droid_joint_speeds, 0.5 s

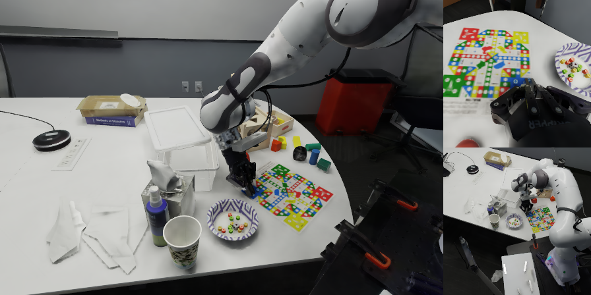R joints -4 70 7 -76 -5 108 0, 507 22 18, -63 2 -78, -3 100 5, 10. Camera 167 515 590, 58 -59 -56, -70 -72 4

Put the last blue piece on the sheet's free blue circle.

[0.00, 0.00, 0.00, 0.00, 0.00, 0.00, -0.01, 1.00]
